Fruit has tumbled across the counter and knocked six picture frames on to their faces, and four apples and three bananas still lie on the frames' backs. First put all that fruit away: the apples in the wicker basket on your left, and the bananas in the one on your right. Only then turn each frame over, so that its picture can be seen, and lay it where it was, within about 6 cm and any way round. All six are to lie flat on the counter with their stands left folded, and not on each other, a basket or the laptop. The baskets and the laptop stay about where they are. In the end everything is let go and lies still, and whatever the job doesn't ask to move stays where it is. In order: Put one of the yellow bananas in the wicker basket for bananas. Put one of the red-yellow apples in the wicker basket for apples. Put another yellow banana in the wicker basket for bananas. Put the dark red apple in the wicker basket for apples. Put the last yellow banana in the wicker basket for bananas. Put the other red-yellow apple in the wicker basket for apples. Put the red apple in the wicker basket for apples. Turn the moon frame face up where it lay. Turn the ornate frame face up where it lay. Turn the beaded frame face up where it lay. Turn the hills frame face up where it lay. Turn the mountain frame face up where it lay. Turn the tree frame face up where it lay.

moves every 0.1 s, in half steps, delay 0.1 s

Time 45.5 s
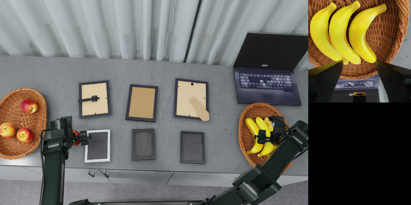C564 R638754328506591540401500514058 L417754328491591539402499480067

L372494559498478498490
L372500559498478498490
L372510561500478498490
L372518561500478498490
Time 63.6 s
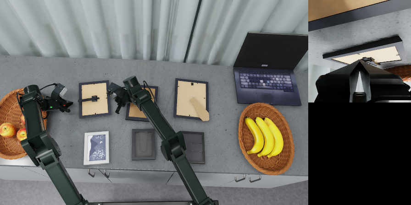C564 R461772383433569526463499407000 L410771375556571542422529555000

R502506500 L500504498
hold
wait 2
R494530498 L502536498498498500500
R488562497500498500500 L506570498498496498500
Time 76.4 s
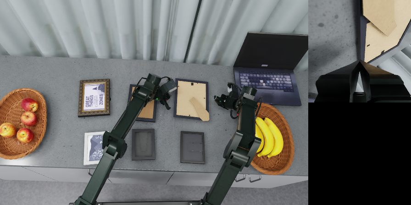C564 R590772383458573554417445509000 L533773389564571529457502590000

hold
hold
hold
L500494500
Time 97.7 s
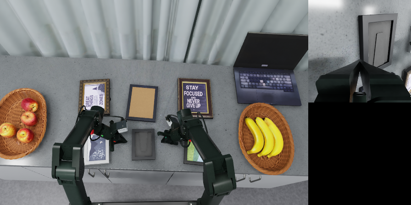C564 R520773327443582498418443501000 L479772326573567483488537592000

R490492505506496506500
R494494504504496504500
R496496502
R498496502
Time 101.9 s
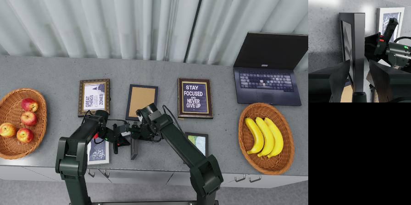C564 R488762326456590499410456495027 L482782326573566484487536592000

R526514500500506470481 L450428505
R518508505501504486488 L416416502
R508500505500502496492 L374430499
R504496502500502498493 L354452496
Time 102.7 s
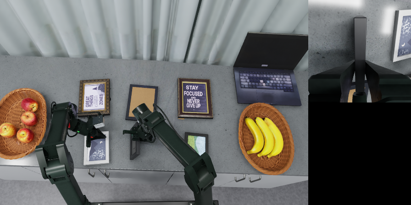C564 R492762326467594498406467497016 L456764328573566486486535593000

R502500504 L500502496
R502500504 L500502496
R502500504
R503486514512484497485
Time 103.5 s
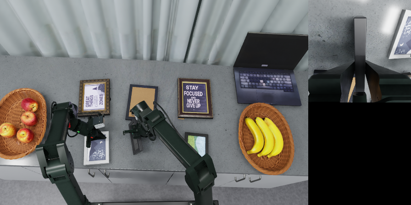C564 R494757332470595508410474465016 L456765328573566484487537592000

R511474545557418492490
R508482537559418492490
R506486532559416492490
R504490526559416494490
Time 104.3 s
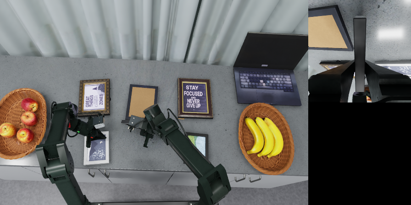C564 R500756340457584534485530406016 L456765328573566484487537592000

R497506482558416496490
R496510472558414498490
R494512466560414498490
R495518458560414498490
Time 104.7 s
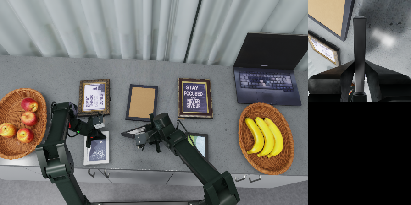C564 R501761335443575534531558425016 L456765328573566484487537592000

R495520452558414498490
R495518452554420498490
R497516454548428499490
R494510470530454502490
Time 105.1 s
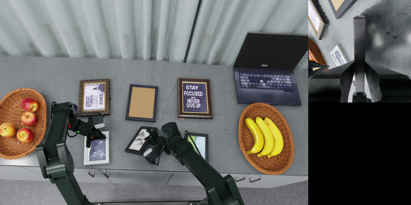C564 R502766326432568526561573468016 L456765328573566484487537592000

R491506487516478505490
R489510491504492502519
R489518489500494498519
R497522486497496492534
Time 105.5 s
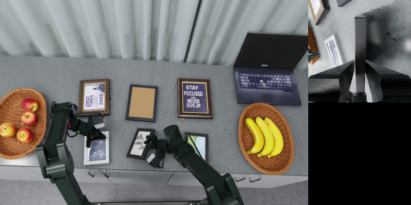C564 R501769325430567524564574478031 L456765328573566484487537592000

R509522489495498488521
R515524491493500487525
R515526491493500487516
R517526489495500492513
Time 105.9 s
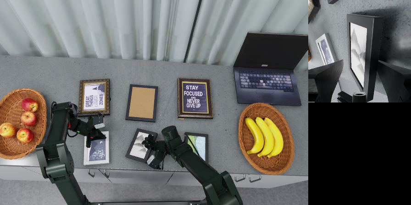C564 R503773323435573522569568476065 L456765328573566484487537592000

R519524489496498494505
R525514486
R529502484
R519498485
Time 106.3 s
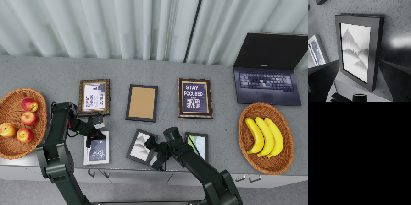C564 R508775323438575522571566476069 L456765328573566484487537592000

R507502486
R499504488
R499504490
R499504490
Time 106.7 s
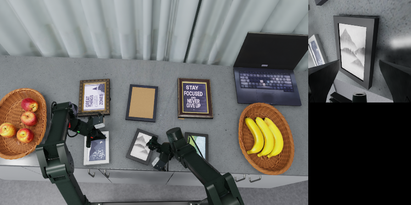C564 R509775322438575522572566477069 L456765328573566484487537592000

R499502490
R499502492
R500502496
hold
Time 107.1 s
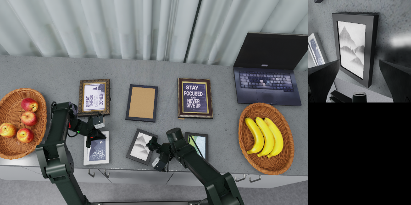C564 R509775321437575520571566476069 L456765328573566484487537592000

hold
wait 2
R514466501494508504493 L505476518502488502500
R528434500488514505494 L510450535502474504500
R532432556463540516472 L524454584502454506500
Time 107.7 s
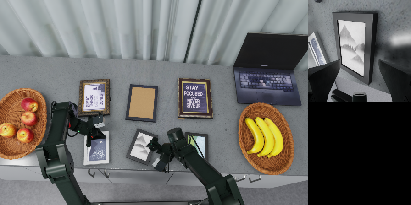C564 R511769321436574521569567472064 L456762330572568488481536591000

R533456608438564522475 L538472625500440506500
R530482642430574525469 L544496649500438506500
R526488648432572525482 L542504653498438506500
R522496650434570528476 L538514653498438506500
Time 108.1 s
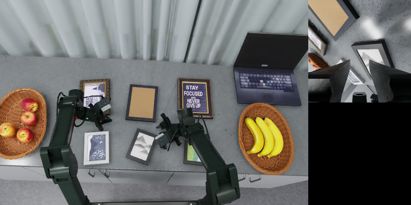C564 R517763347435573521538556426025 L464759354568572513450534580000

R522502652436568526484 L536518653499438508500
R520512652432570527483 L534526653501436508500
R518518652430574527491 L532532653501434508500
R512540611434568526500 L520546616504442506500
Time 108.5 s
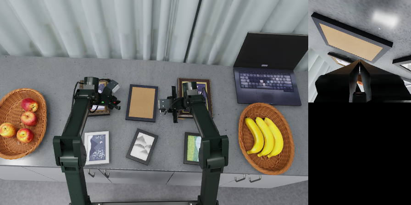C564 R522765378433570523493525403000 L472765381554577534423530556000

R509560571442560522500 L511556577504450504500
R502544530463534514500 L499534542504470502500
R499518514483516507500 L496512526504484500500
R498496506 L495496516504494498500
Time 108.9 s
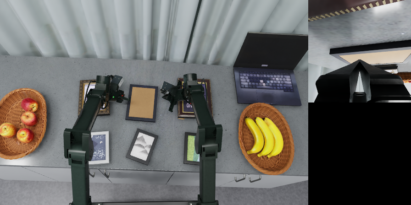C564 R523773386432570523467498406000 L473773389544579543412528539000

R498496504 L497496514506496498500
R498498504 L497496514506498500500
R498498504 L497496512
L497498508
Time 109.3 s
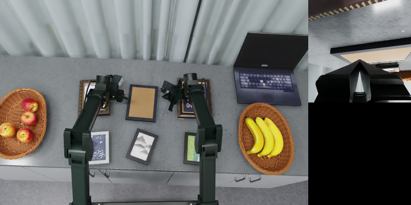C564 R523773386432570523466498406000 L473773390544578545412528539000

L498498506
L498500504
hold
hold
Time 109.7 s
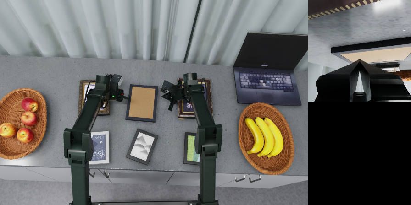C564 R523772387432569523466498406000 L473772390544577546412527539000

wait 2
R496534500 L504532500500498498500
R490568501502498500500 L506564498
R488576499 L508574497
R490560501 L510560497
R488526505 L516528501
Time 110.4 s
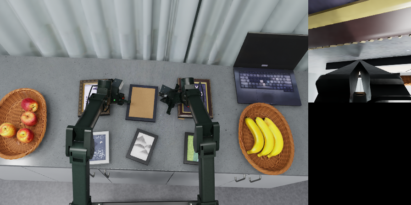C564 R520784387431569522467498405000 L473784390544577546412528538000

R488514505 L520514501
R465510488496496504500 L552508479493510489500
R447506476493490510500 L581504463487520479500
R442496472495486516500 L589494458488526471500
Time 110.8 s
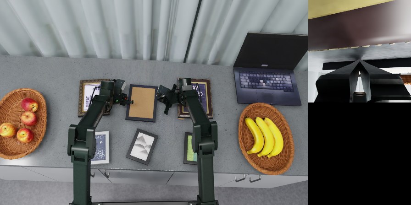C564 R517784387430567523468499405000 L477784391546576547412529538000

R430484467497480522500 L603482453492532463500
R432484467497480522500 L603460453493534461500
R434484467497480522500 L601440453493534461500
R436486468497482520500 L594424448478522444514
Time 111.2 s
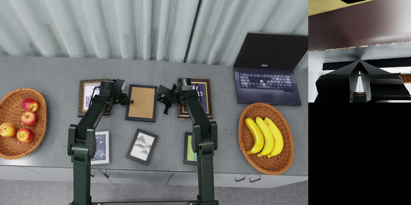C564 R517784387429567523468499405000 L477784390547576545413532537000

R436484468497482520500 L588410450469508428509
R438486470497482518500 L585412456463498419517
R442488470495484516500 L585422460461494421511
R450492473495486512500 L585436464463494425518
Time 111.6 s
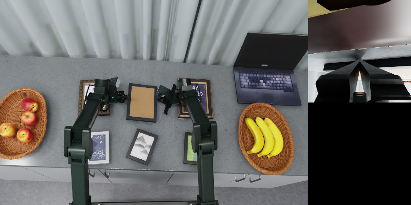C564 R517784387428566523468498405000 L476775389559568543421559514015

R456496475495488510500 L587444464463494429513
R467492484499490508500 L594440470477502432516
R477486490502492504500 L598436475488508435510
R490494493500496500500 L604428475497514454511
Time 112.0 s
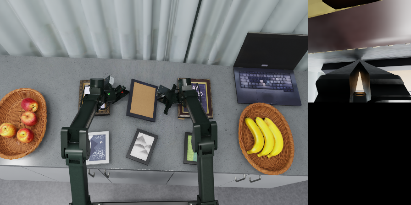C564 R517784387429566523468498405000 L480767391571552548443582495034

R506502496500500494500 L602430477502516474506
R508502497500500494500 L602438475501516488507
R508504497500500494500 L594452476501514492500
R508506499 L543452491502504496500
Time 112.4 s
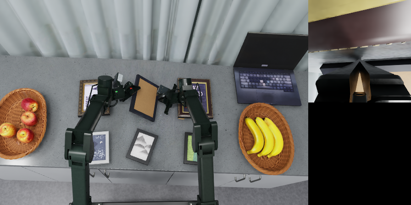C564 R518784387430568523468499405000 L496757389579544544452588499043

R508506499 L510448499
R508504499 L508456501
R508502499 L516462499
R508502499 L538482495506502534500
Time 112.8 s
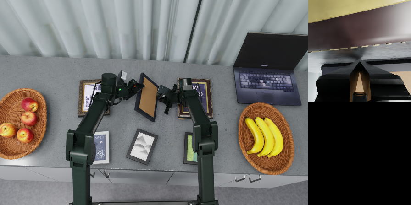C564 R518784387430568523468498405000 L497752390578543544452588498043

R508502499 L557492492509504571500
R508498499 L557512488510506595487
R508496499 L539542485505504605487
R514476497 L501550486498500584478
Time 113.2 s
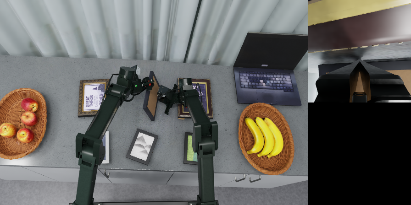C564 R519784387431568522467498405000 L509749390552571548417556506032

R520454497 L477542486496500560485
R553424492 L474520492496500530481
R585408486 L482510497499500514488
R628426477 L492502497500500506492
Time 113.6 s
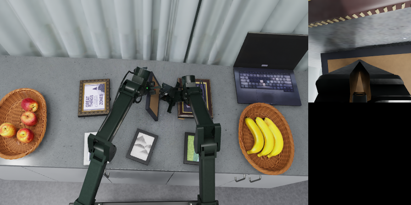C564 R526772386431569523467499405000 L507754389533582546406535505015

R646448470 L494496498500500504492
R592480474 L494496498500500504492
R531492484 L496498498
R489498491
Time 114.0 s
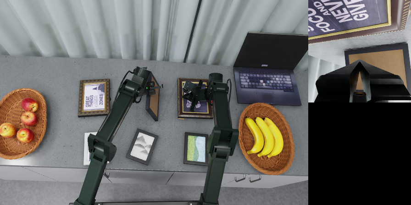C564 R547765383432569524466499406000 L507754388532583546406534505016

R486498493
R498500496
hold
hold
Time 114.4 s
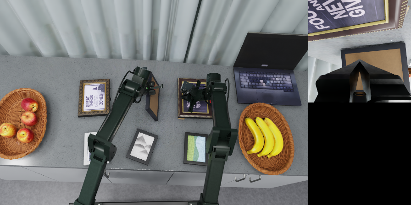C564 R545765383431569523468499405000 L507754388532583546406533505016

hold
L498476496511514515490
L497456492520528527490
L497448486535546544490
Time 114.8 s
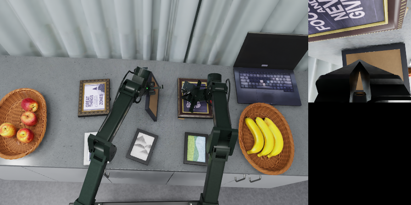C564 R546765382431569523467499406000 L506753387528584547404525513016

L499446486547560551490
L505452490552566554490
L506462496556568554490
L504484498556568554490
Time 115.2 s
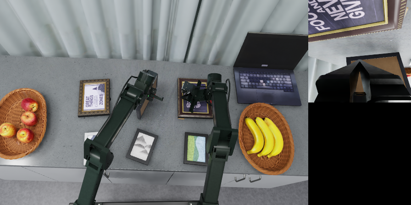C564 R546765382431569523467499406000 L504749382521579558415486551016

L504496498556568554490
L506512498556568554490
L508528499556568554490
L510534499553562548490
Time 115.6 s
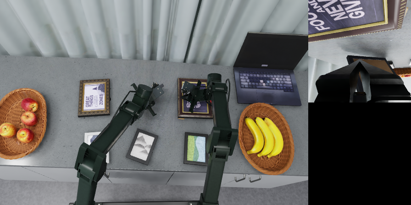C564 R546765382431569523467499406000 L503756379523568569455444570016

L510534501547556543490
L512516505532536524490
L510510503515518509490
L518522499500506498519
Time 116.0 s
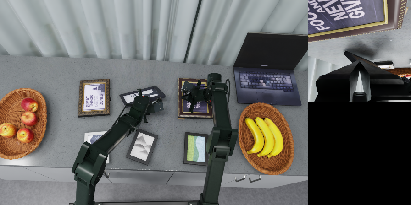C564 R546765382431569523467499406000 L503762379527558577483424563016

L528536498492504495519
L529544488486504495533
L523534484487502491520
L517532483489502489525
